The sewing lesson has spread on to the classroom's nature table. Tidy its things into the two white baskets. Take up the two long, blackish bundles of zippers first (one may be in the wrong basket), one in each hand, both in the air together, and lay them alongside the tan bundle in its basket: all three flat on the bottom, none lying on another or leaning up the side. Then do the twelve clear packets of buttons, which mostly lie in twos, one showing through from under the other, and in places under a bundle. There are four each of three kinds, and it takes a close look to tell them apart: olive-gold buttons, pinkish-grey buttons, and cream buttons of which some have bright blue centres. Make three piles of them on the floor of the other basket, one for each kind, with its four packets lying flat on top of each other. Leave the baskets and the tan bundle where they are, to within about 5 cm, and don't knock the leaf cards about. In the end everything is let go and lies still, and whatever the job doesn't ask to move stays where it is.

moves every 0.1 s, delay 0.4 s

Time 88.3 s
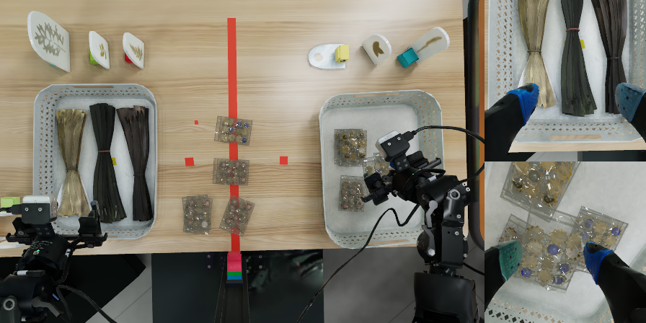C589 R575698248486597519588504547054e575634185 L422678230500582557600499501070e425630147

R507505502
R505506501
R506507501
R506506501499499499490
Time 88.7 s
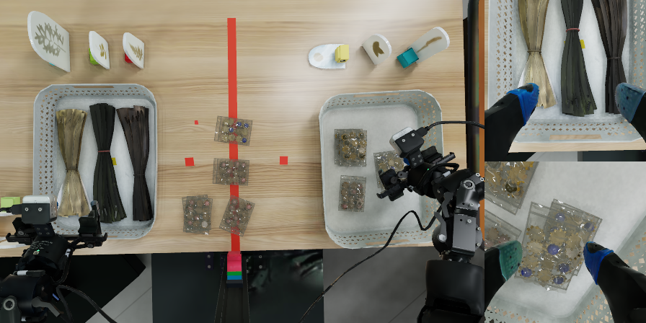C589 R583700250487597518587503549054e577631190 L422678230500582557600499501070e425630147

R507505500
R506504500
R505504500
R503502500500500499517
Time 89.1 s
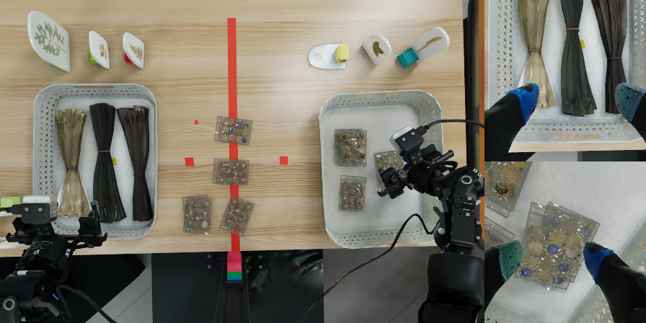C589 R584703251485597518586504550054e577630193 L422678230500582557600499501070e425630147

R502500499500500499517
R502500499500500500515
hold
R502500500
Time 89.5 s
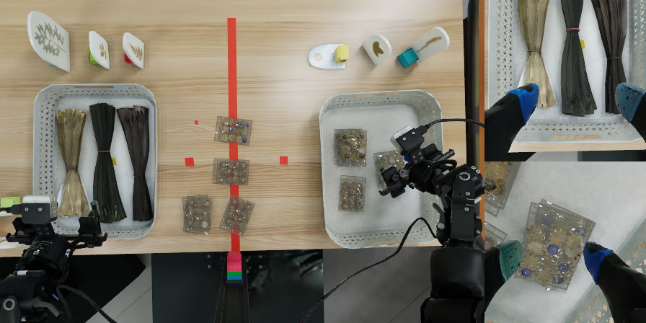C589 R585705251486597517586503551054e577628195 L422678230500582557600499501070e425630147

R502499501
hold
hold
hold
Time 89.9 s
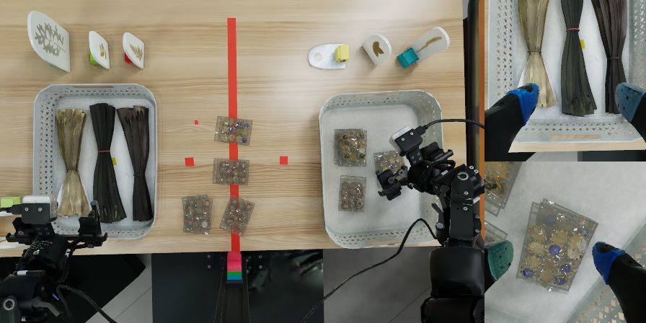C589 R585706251486598517586503552070e577628196 L422678230500582557600499501070e425630147

hold
hold
R500478500
R500456500
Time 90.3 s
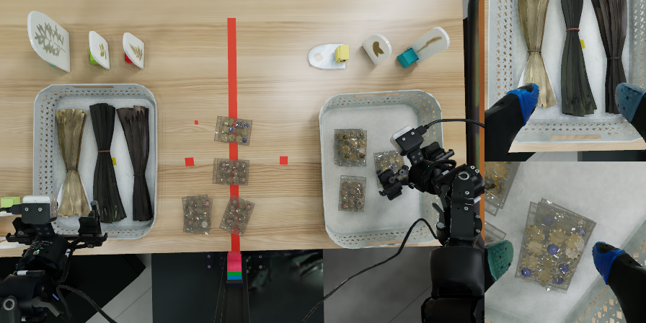C589 R585705251486598517586503551070e577628196 L422678230500582557600499501070e425630147

R487462499501502499500
R469481494501505499500
R465495490500503501500
R465498489500504501500
R468498490500507499500
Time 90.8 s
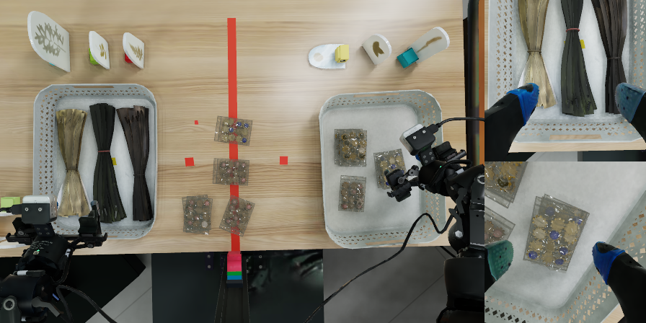C589 R586695251487598518587503549070e581624192 L422678230500582557600499501070e425630147

R460500488499506501500
R471501491500504501500
R471500492500505501500
R466501491500507501500e498505498
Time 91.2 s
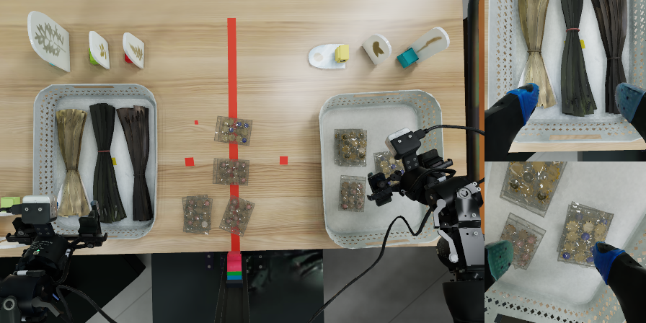C589 R575692248490597520591502540070e584622185 L422678230500582557600499501070e425630147

R457501489500506502500e495508498
R470501491500503501500
R469501491500504501505
R467501490500507500505
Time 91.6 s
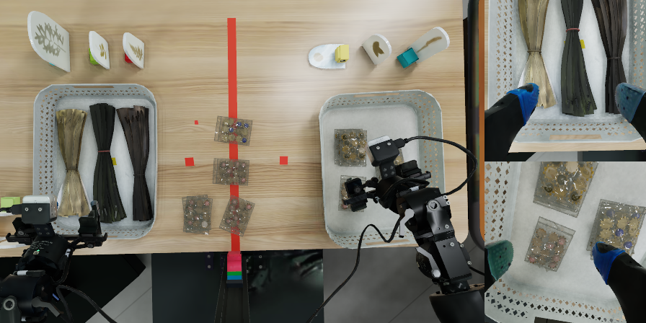C589 R565691245492597521595501531070e584623183 L422678230500582557600499501070e425630147

R455502487499507502500
R469501490499504502500
R470500491500504502500
R468500491500507500500
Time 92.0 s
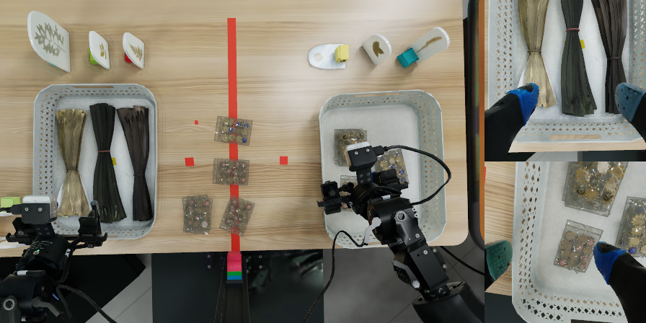C589 R554691242495597523598500521073e582626182 L422678230500582557600499501070e425630147

R456500487500507502500
R468499491500504502500e480520496
R470500493500504502500e476521495
R467503491500507502500
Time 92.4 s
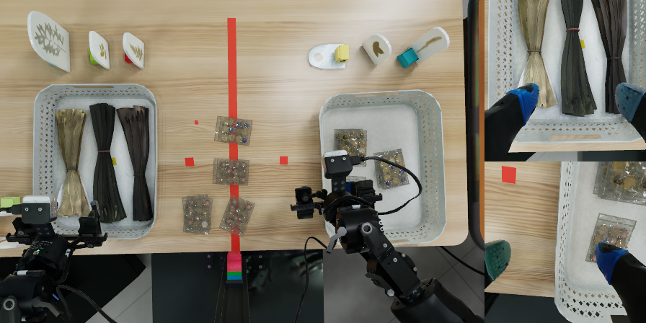C589 R543692238497597523599500512074e578632183 L422678230500582557600499501070e425630147

R458504488499507502500
R469503489499504502500
R471507490499504503500
R473512491500504501500e463514484
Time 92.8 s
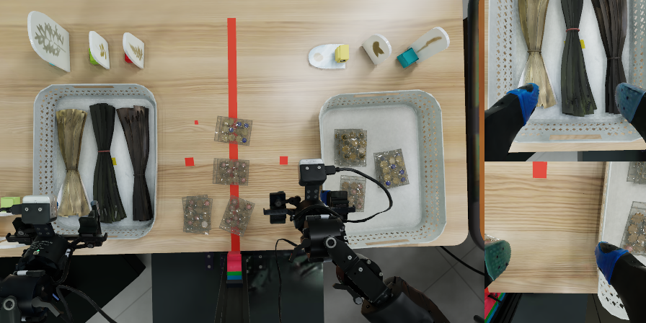C589 R533692235499597524600499505074e571638183 L422678230500582557600499501070e425630147

R464515487498504502500
R474512488497502502500
R480509492499502501500
R482509493e472503486
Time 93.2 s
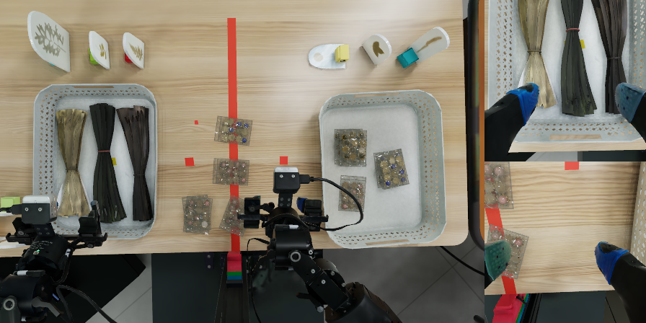C589 R519694232501597526600500498074e556647178 L422678230500582557600499501070e425630147

R481509491e470502485
R486508493498502501500
R489507495
R491505496
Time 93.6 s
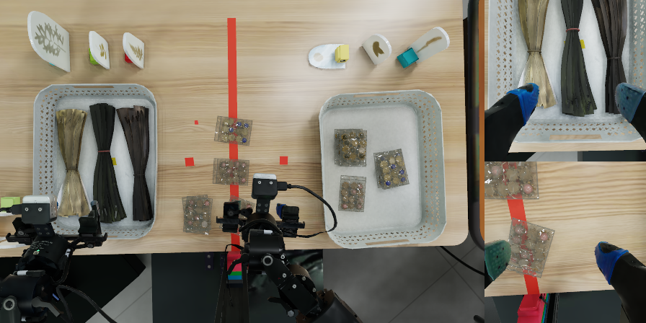C589 R511697229500597525600501495074e547650174 L422678230500582557600499501070e425630147

R492504496e481498490
R491504496500501500500e479498488
R491505494498502501500
R493505495
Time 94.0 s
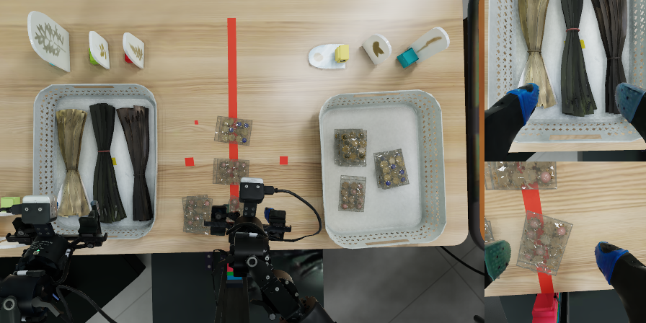C589 R504701226500597524600502494074e538651170 L422678230500582557600499501070e425630147

R495502497
R497501498
hold
hold
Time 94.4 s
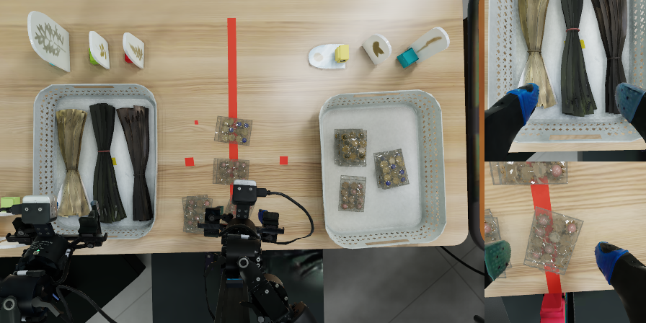C589 R501702225500597524600502494074e533650167 L422678230500582557600499501070e425630147

hold
hold
hold
hold
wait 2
